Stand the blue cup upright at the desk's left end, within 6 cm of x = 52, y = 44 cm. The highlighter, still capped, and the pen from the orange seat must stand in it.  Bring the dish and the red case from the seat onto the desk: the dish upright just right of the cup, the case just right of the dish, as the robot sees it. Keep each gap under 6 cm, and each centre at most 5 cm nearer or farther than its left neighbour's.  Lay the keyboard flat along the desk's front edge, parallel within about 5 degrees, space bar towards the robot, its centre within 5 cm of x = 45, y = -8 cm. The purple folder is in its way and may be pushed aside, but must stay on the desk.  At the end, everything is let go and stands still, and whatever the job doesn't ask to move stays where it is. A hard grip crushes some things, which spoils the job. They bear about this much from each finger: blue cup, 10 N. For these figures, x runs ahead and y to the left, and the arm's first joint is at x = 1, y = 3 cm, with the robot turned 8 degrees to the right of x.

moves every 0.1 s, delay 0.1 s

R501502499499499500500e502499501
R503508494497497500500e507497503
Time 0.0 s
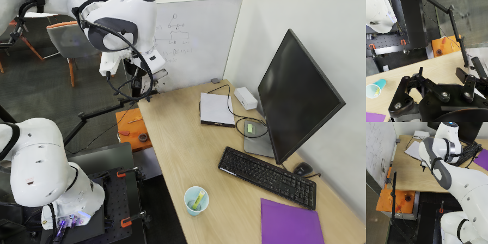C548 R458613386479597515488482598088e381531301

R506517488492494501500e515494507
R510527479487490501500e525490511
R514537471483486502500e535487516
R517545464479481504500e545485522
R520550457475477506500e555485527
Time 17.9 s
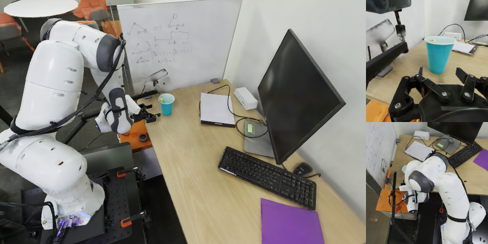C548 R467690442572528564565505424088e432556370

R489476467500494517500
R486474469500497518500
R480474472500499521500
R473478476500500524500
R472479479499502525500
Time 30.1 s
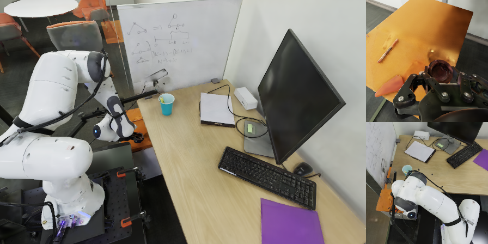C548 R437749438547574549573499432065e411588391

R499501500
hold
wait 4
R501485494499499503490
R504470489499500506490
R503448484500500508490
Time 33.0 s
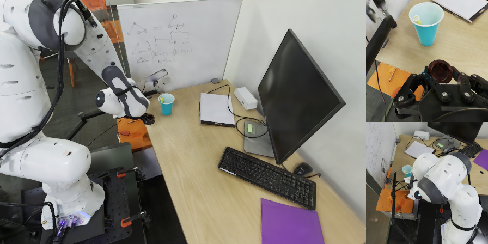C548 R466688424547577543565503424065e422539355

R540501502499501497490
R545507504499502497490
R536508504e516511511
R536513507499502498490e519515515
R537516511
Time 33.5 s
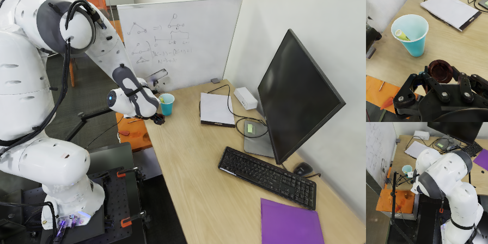C548 R479688424551575541563500422065e427541356

R538517514500501498490
R532516514
R522521513
R513523512
R508524511
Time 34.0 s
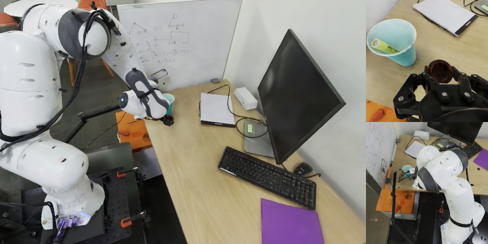C548 R491694427553575540563497422065e433547362

R507522510
R506518510
R506515509503501500490
R505512509503501500490e511510505
R505511508503501500490e512509504
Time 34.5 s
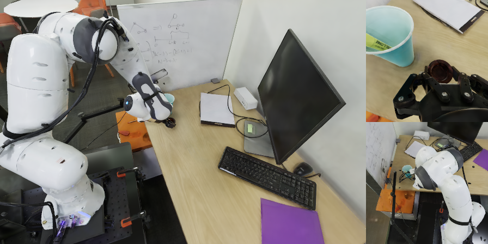C548 R492700428552576539563497422065e436551365

R506510508503501499490
R507509507503501499490
R506506506
R504504506
R503502506
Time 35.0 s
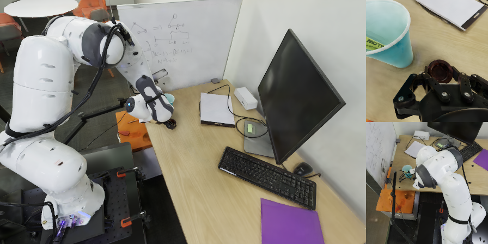C548 R493703429552576539562498422065e438553366

R502501505
R502501505
R501501504
R501501503
hold
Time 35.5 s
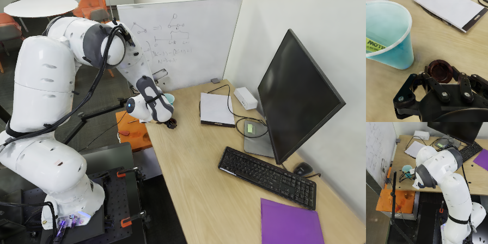C548 R494703430553574541562498422065e439554366

hold
hold
hold
R499501499500500500520
R499501499500500500520
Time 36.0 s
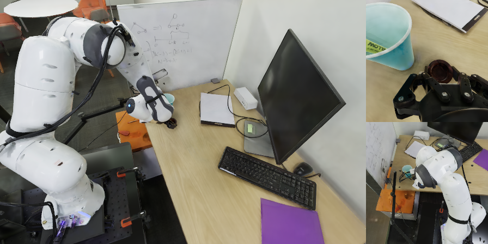C548 R494703430553574541562499422065e439554366

R499501499499500500520
R500501499499500500515
R500499500500500500507
R501498500
R500498500
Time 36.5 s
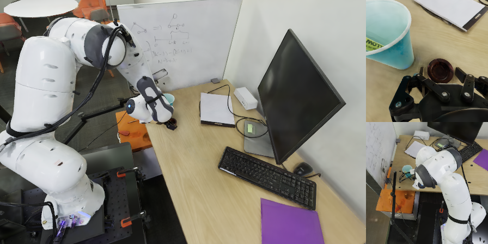C548 R494703430553574541562499422085e439554366

R500498500
R500498500
R500498500
R500498500
R500498499
R498492498
R497486497
R493474494
R489463490
R475466480498507504500
R463472473497514507500
R466481475497513506500
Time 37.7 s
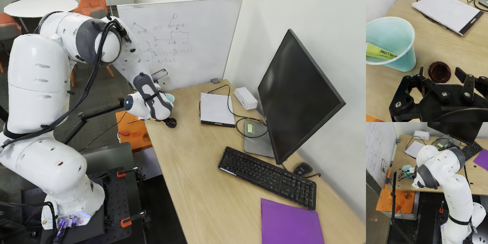C548 R491696429554575538557502418085e436549363

R461487476497515508500
R460491475497517510500
R458494475497521512500
R457495477498522513500
R457495481498522514500e487485484
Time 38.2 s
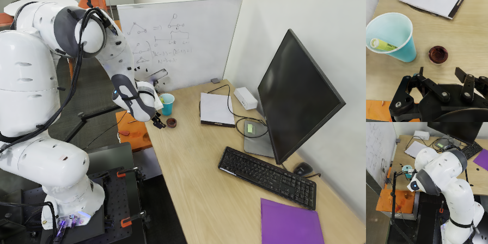C548 R476695423552583523531506405085e428544359

R458496484498522515500e490486485
R460497487499522515500
R460498490499522515500
R460499492500522515500
R461499493499522515500
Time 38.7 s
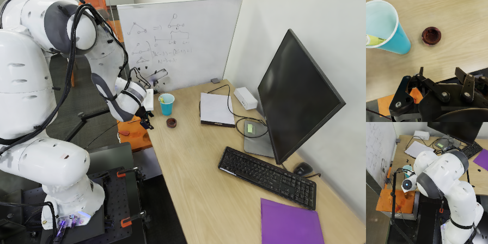C548 R463695421542590509503509400085e425542357

R464498493499522514500
R468497492499522514500
R470496491498522514500
R470496490498522514500
R472496491498521513500
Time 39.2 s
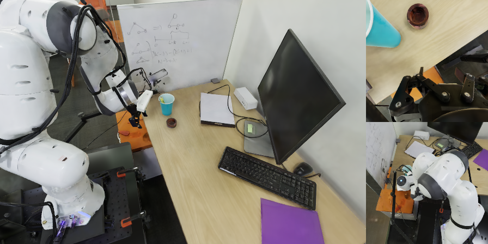C548 R449696422524597499468507405085e425541356

R474496491499519511500
R478497491499516509500
R486497491498510506500
R488497491498508506500
R490497491499507505500
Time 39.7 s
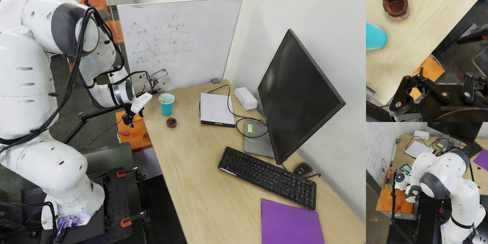C548 R442696422514599496452503412085e427540356

R489498492499507505500
R489499492499507505500
R488499493499507505500
R488499493499507506500
R491499493499505504500
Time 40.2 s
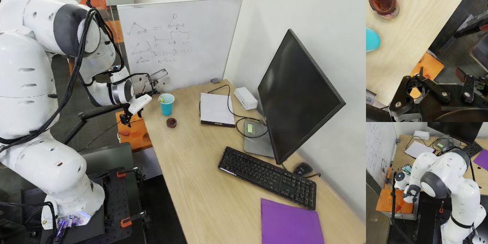C548 R438696422508600495443501418085e427540355

R494499493499502503500
R497500493
R497500493
R497499493
R497499493
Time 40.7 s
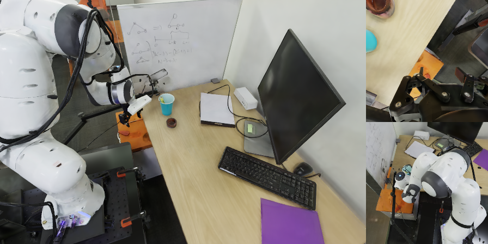C548 R438697422507600495442500419085e428540355

R498499494
R499498496
R500497497
R501497499
R501498499
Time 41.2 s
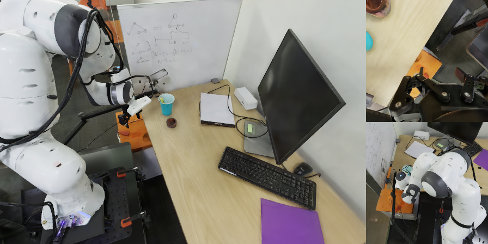C548 R437697420505600495442499418085e427540355

hold
hold
hold
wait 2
R490504502500507504500
R480508503501514508500
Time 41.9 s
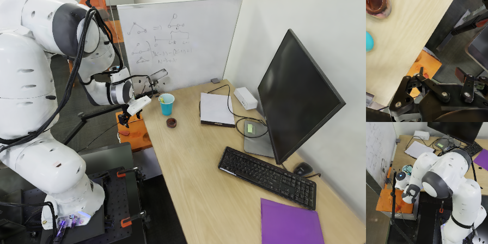C548 R436696420504600495440498420085e428540354

R471515504501520512500
R467522505502522514500
R466533507503523515500
R465540510504523515500
R473537511504518512500
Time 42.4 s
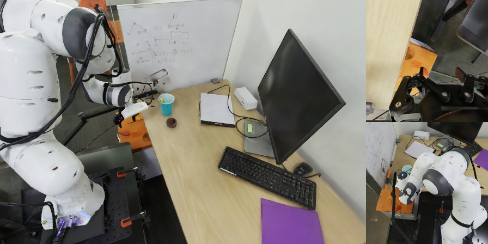C548 R425702420486599496424487437085e433544357

R475541512503517511500
R475543514504516511500
R473547517504517511500
R472551520504515511500
R473555521504514511500
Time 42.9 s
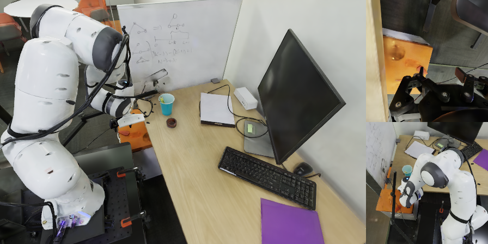C548 R416714421474597502417479448085e442555364

R475555522504513510500
R476556523504511509500
R477557523505510508500
R479553523505508507500
R480554524506506507500
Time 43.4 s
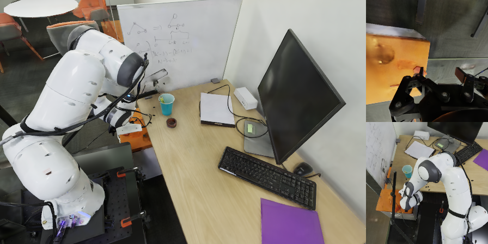C548 R409729424467594507415473455085e450570372

R481555526507503506500
R485549524507501504500
R487550528509497503500
R487550531511494501500
R489546530511494500500
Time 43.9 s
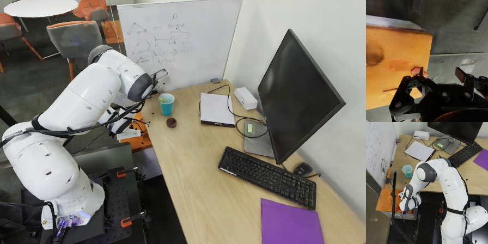C548 R405742432462592512417472452085e454587377

R491543532513491499500
R492540534514487497500
R495533534515485496500
R497528533515485496500
R498522529515486496500
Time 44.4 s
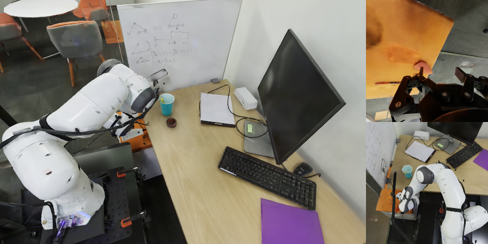C548 R404750443461590520425482436085e455599379

R499518525514486496500
R498516517511490497500
R498514514510492498500
R498513512509493499500
R498512511509493499500
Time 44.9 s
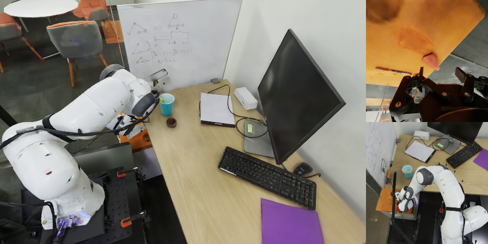C548 R405751451461589525435494424085e456604379

R497512507507495500500
R497512506506495500500
R497511506506495500500
R497511507507494500500
R497511506506494500500
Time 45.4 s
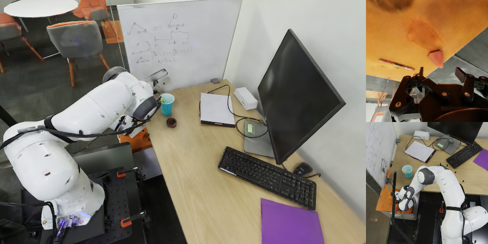C548 R406750454461587529441500419085e457606378

R496512502505496500500
R495514499503498501500
R494514497
R493514497
R494514497
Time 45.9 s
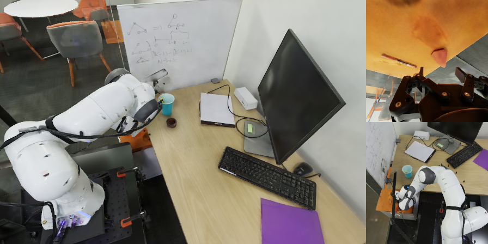C548 R406750455460587530443502418085e458608377

R495512498
R497509499
R500504501
R501501502
R501498501
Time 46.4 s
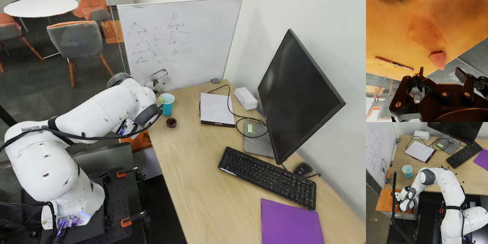C548 R404754454459586530443502418085e459611376

R501497501
R500497500
R500498499
R500498499
R500498499
R500498499
R500498499
R500498498
R500498498
R500498498
R500499498
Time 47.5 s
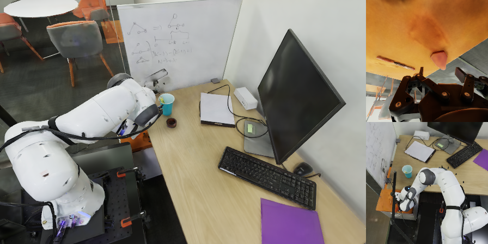C548 R405753455459586531442502418085e459612376

R500499497
R499500497
R500500498
hold
hold
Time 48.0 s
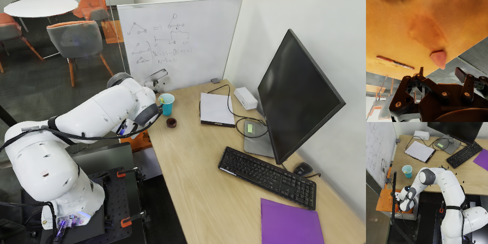C548 R404753455459586531443502418085e459611376

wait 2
R504507497
R508512496
R509516495
R508519496
R505520499
R503520502
